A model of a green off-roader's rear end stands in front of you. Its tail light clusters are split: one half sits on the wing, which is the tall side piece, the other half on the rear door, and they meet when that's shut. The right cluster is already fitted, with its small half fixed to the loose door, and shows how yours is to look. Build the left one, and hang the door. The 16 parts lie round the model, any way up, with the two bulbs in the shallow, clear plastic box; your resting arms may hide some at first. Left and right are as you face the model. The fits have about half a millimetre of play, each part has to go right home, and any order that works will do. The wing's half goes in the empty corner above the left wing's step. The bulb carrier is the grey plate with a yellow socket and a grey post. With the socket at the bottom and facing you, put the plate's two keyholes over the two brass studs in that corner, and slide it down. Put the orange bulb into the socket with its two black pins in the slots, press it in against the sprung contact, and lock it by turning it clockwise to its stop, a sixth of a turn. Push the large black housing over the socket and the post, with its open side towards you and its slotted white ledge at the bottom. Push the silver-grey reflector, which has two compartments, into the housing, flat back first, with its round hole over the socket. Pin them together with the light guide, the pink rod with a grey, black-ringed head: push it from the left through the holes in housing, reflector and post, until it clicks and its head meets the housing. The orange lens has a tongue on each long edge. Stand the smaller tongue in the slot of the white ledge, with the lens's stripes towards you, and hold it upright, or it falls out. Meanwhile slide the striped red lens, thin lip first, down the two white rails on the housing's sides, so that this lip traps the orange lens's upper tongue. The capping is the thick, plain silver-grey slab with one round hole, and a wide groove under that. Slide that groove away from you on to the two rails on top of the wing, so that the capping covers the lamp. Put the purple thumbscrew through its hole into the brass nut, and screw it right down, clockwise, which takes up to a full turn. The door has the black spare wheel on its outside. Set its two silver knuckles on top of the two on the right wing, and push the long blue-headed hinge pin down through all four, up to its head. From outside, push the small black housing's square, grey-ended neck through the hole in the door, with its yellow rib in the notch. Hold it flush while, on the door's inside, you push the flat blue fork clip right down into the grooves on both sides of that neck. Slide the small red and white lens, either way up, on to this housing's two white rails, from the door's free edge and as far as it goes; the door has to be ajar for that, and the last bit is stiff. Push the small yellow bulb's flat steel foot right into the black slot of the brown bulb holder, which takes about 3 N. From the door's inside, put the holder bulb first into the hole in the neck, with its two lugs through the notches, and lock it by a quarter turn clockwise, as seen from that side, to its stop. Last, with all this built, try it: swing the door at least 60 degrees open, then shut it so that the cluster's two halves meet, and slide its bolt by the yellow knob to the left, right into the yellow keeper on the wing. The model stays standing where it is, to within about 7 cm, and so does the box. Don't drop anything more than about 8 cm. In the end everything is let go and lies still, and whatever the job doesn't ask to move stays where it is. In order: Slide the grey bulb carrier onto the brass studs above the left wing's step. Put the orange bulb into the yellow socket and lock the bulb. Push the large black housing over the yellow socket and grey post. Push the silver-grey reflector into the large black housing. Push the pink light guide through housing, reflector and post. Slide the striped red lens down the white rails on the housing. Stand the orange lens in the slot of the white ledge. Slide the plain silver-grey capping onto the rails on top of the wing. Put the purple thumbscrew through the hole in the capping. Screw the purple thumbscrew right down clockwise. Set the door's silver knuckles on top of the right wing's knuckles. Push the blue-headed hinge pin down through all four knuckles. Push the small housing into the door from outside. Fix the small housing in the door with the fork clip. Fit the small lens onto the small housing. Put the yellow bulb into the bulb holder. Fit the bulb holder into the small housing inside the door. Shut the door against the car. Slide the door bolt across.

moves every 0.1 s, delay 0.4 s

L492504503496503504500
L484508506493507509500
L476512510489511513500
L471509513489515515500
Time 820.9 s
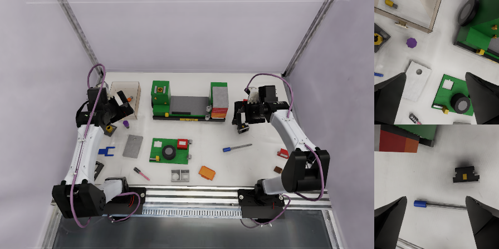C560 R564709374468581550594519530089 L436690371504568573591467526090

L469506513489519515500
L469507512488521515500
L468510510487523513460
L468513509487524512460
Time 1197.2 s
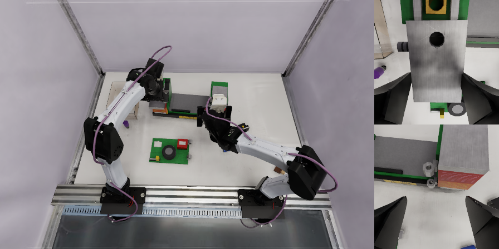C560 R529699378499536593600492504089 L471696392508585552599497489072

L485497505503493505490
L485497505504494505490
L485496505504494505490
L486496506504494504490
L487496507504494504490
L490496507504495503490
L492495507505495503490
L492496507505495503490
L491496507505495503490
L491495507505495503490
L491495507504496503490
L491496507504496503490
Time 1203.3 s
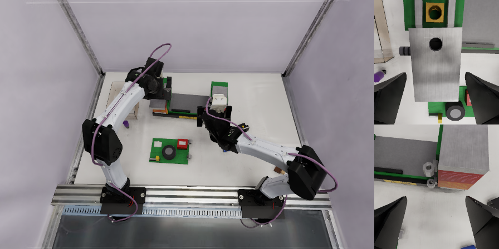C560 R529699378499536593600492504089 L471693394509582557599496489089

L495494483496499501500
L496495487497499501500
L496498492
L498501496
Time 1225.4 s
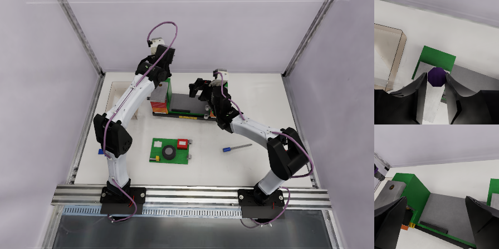C560 R514679407470506595592530526089 L475676417485553583598498520026

L491492498506496502490
L491487497506496501490
L491484498507496501490
L491480497507496501490
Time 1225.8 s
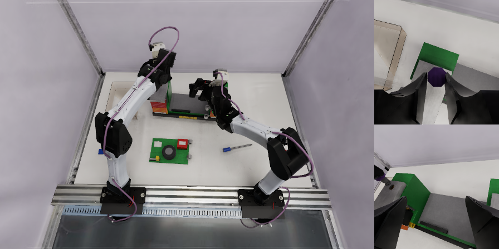C560 R514679407470506595592530526089 L475682418484555582598499520026

L490480496506496501490
L490480495505496501490
L490480494505496502490
L490480494505496502490
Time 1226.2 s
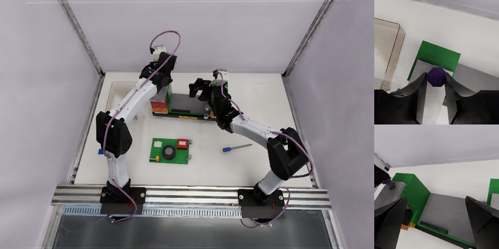C560 R514679407470506595592530526089 L475685418484554583598499520026

L490480494505496502490
L491481495504497501490
L494484496504498501490
L497491498
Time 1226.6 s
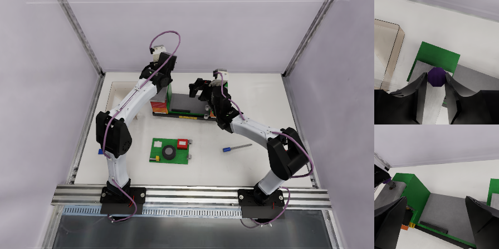C560 R514679407470506595592530526089 L475684418483553583598499520026

L499498499
L502504501
L503505501
L503505501
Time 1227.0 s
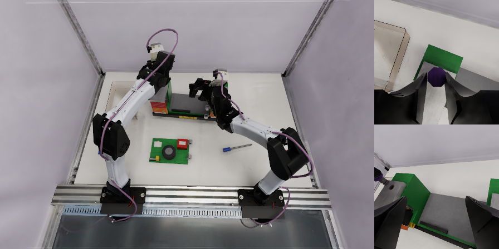C560 R514679407470506595592530526089 L473679417480549585597498524026

L502505501
L501505502
L501504502
L501503502
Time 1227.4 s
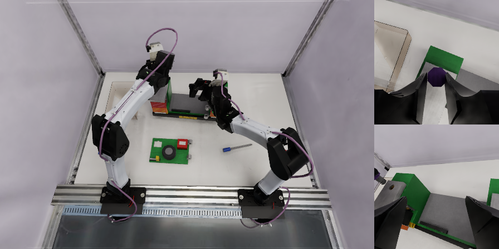C560 R514679407470506595592530526089 L473678417480549585597498524026

L501503502
L501503501
L501506501
L501509501
L501510501
L500511501
L500509501
L501508501
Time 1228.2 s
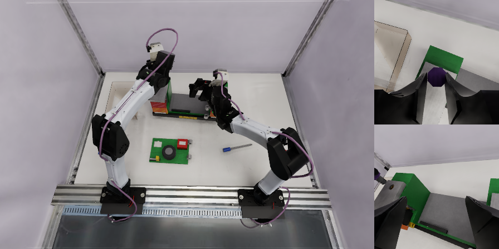C560 R514679407470507595592530526089 L473679417480549585597499524026

L500506500
hold
hold
hold
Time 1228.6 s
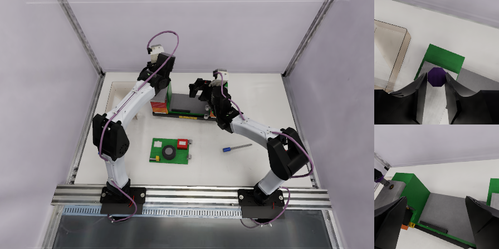C560 R514679407470507595592530526089 L473682417480549585597500524026

hold
hold
hold
hold
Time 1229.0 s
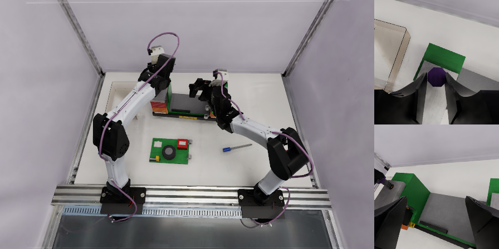C560 R514679407470507595592530526089 L473683417480549585597499524026

L500498500
L500498500
L499500500
L498501500501501499490
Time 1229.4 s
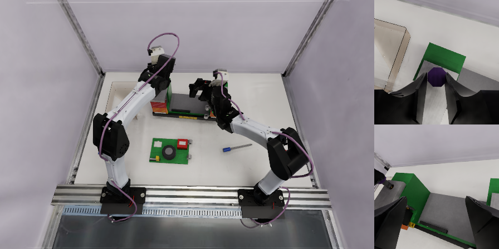C560 R514679407470507595592530526089 L473684417480549585597499523026

L498503500
L499503499501502498490
L499499499502502497490
L499497499502502496490
L500495499502502497490
